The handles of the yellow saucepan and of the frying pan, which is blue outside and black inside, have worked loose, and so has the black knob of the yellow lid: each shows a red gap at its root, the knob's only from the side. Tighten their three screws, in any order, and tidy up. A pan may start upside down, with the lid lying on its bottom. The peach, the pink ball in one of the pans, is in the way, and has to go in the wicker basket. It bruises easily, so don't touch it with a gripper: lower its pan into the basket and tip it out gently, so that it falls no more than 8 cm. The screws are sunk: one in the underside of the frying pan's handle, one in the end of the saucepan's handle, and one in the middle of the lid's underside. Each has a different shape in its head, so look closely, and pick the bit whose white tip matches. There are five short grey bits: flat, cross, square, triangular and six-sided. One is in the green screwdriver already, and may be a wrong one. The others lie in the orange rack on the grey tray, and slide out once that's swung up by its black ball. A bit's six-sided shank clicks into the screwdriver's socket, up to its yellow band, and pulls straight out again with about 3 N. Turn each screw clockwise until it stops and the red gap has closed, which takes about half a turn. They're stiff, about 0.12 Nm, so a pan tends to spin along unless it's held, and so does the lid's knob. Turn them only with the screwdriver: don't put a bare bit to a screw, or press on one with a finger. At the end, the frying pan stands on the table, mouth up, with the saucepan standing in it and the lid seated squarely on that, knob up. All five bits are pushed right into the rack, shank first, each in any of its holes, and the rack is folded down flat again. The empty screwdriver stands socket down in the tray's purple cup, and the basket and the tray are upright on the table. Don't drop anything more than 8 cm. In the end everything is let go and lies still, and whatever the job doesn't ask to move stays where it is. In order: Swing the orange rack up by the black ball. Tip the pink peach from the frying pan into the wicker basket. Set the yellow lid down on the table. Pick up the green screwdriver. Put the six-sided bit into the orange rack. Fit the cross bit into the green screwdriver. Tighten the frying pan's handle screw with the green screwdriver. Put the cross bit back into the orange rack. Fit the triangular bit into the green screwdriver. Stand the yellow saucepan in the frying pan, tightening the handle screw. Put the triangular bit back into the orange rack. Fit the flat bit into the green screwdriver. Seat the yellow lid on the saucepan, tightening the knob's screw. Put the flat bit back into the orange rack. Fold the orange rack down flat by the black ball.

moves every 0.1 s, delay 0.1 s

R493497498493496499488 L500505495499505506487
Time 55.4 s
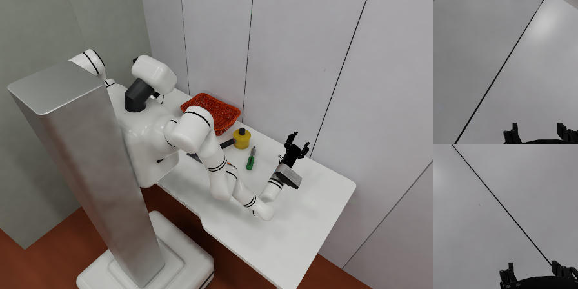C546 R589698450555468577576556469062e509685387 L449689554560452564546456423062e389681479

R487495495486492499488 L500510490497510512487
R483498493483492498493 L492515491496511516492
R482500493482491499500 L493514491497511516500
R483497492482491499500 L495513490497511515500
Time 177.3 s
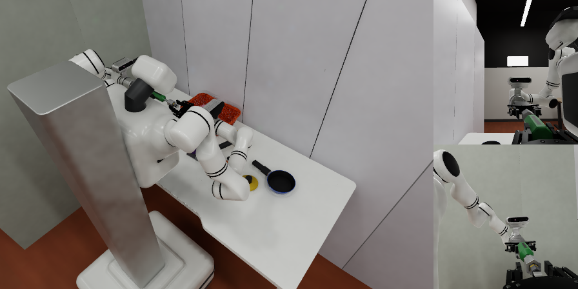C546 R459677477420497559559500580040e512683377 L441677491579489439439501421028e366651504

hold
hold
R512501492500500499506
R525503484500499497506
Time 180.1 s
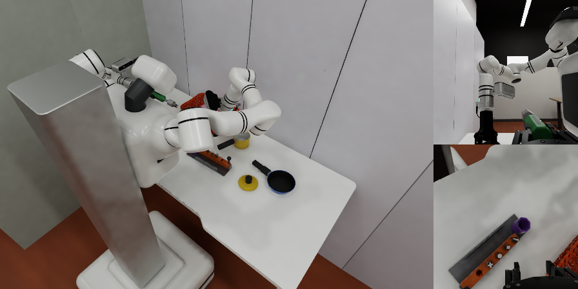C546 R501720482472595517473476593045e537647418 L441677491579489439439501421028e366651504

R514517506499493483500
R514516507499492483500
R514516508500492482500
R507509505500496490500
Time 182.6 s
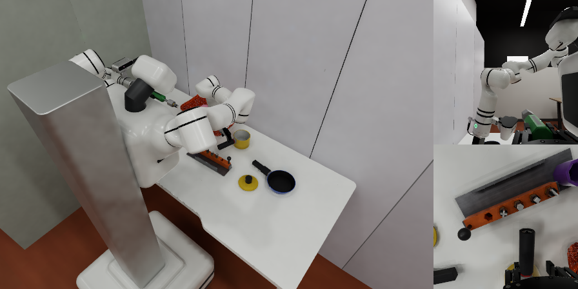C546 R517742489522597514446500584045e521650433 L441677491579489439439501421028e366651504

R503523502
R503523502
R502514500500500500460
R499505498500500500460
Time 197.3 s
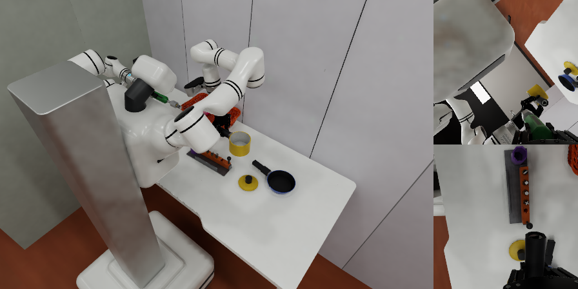C546 R514699453521596482564500577026e531613430 L443678488574506433531585543028e361654499

R528520496500503500490 L500499499479500516490
R528520497500503500490 L500499499479500516490
R530520496500503500490 L499499499478501517490
R529520496501503500490 L500499500479501516490
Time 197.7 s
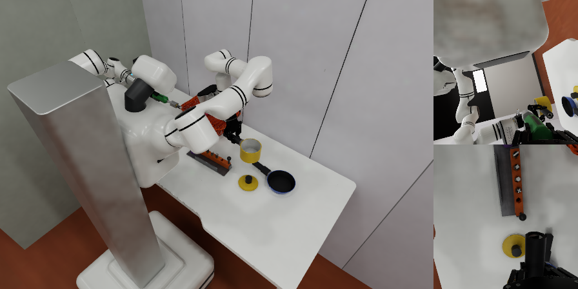C546 R526708452521596481566500575026e537618426 L443677488573503432507599511028e364653502

R529520496501503500490 L500499500479500516490
R530521496500503500490 L500499499478500516490
R529520496500503500490 L500500499478500516490
R528520496500503500490 L500500499478501516490
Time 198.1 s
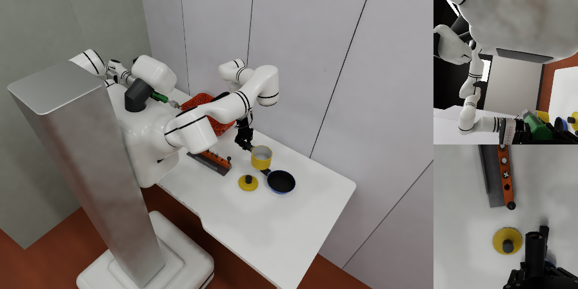C546 R538716451520596481568500573026e541622421 L443677489573499432482596479028e366653503

R529520497500503500490 L500499499478501516490
R528520496 L501499499479500516490
R526521496500503501490e504518492 L500500499479500516490
R528522496500503501490e503519493 L500500500477500517490
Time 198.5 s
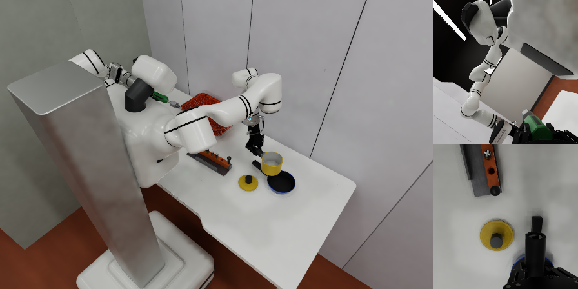C546 R550724450519596481570500571026e543627418 L444677489574494433460577450028e367653504

R527522495 L500500500478500516490
R519522496500502500490 L500500499481500514490
R513521497 L500500499483500513490
R509519498 L499500499486500511490
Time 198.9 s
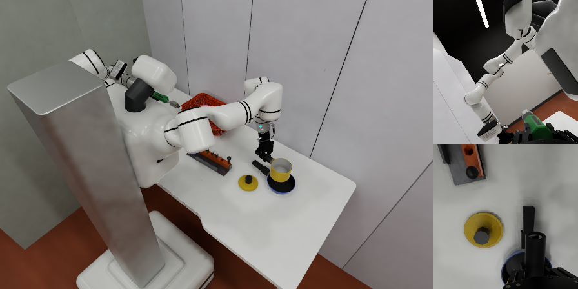C546 R559733449519596480572500569026e543634417 L444676489576491435445545430028e366653503

R508516498 L499501500489500508490
R507513499 L499501500490500507490
R504508499500501500490 L499500499494500504490e500496503
R501503499 L500500499484500512490e497494502
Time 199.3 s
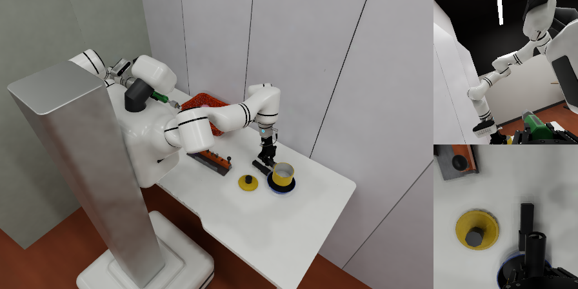C546 R562737448519596480572500569026e542636417 L443677489577490437442532425028e365652503

L501500500471501522490
L500501500482500514490
L499500499497500503490
L496500501
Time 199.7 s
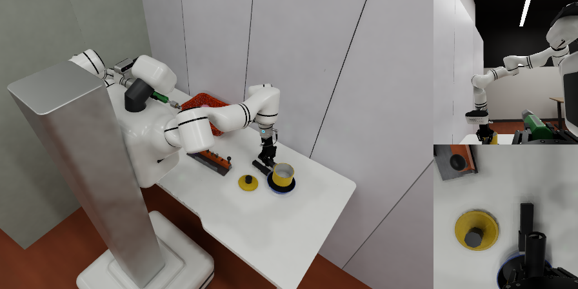C546 R561737448519596480573500569026e542637417 L444676489578489439439502421028e365650504

L495501503
L495500503
L495500502
L494500503
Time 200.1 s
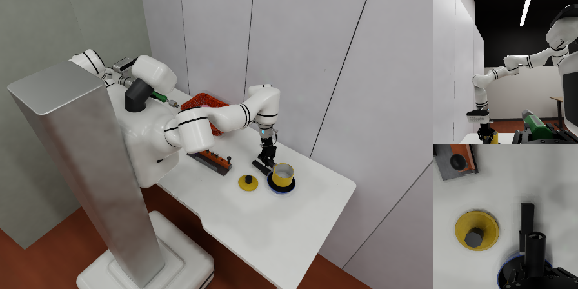C546 R561737448519596480573500569026e542637417 L442677491579490439439502421028e365650504

L495500502
L497500500
hold
hold
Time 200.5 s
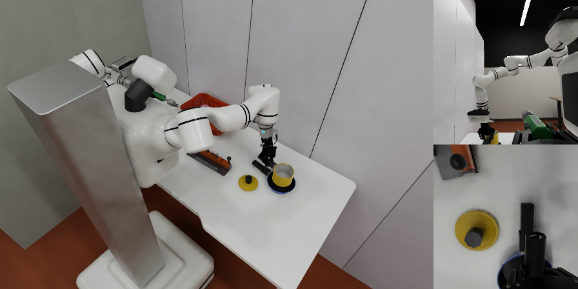C546 R562737448519596480573500569026e542637417 L441676492579490439439502421028e366651504

hold
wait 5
R500510501
R500520501
R497523500
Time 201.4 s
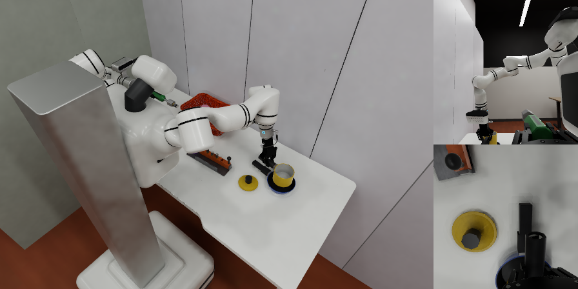C546 R562741449519596480573499568026e541639418 L441676492578490439438501421028e366651504

R496521500
R497515500
R498512499
R499506500
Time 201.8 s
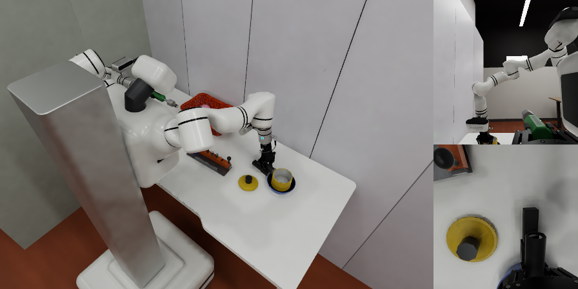C546 R562747449519596480573500568026e539643419 L441676492578490439438501421028e366651504

R499503499
R499501500500500501521
R499501500500500501521
R498501500500500501518
